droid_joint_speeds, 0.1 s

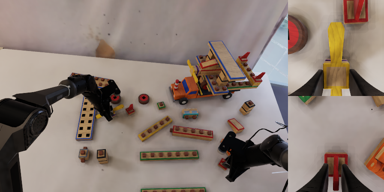R joints -11 98 -41 27 37 -92, 272 -304 37, 14 23 -96, 84 -54 -1, 15. L joints -11 122 -83 -17 45 54, 432 175 36, 16 -21 -97, -81 -59 -1, 32. Camera 2 -36 733, 60 8 -79, 13 -99 0

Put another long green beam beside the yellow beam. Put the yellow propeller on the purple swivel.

[0.00, 0.00, 0.00, 0.00, 0.00, 0.00, 1.00, 0.07, -0.14, 0.04, -0.05, 0.11, 0.04, 0.50]
